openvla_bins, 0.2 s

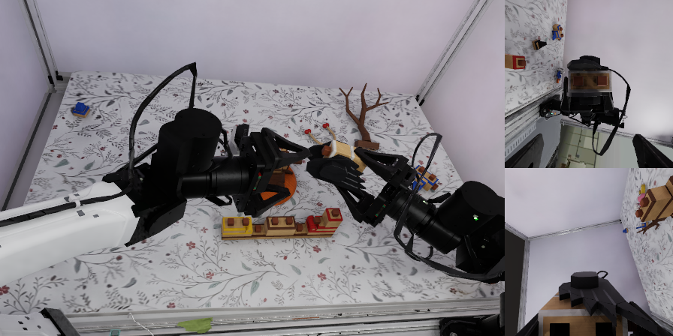R 171 3 611, -77 -57 30, -28 72 64, 74. L 63 8 552, 91 -4 42, 27 -71 -65, 85. Camera 699, 15 -62 -77

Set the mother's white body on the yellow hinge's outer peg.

125 129 125 131 122 121 165 128 129 128 127 128 128 228
